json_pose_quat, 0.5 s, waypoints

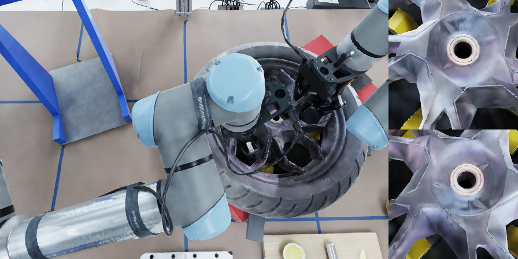R 489 -317 202, -10 18 -98, 88 47 -1, 30. L 404 -142 203, 8 -19 -98, -93 -37 0, 29. Camera 211 -19 794, 33 -2 -94, -3 -100 1
{"right": {"position": [0.489, -0.317, 0.202], "rotation": [0.089, -0.511, -0.853, -0.050], "gripper": 0.030}, "left": {"position": [0.404, -0.142, 0.203], "rotation": [0.058, 0.822, -0.559, 0.085], "gripper": 0.029}}

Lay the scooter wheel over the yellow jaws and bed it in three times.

{"right": {"position": [0.491, -0.324, 0.232], "gripper": 0.029}, "left": {"position": [0.401, -0.133, 0.232], "rotation": [0.056, 0.823, -0.559, 0.084]}}
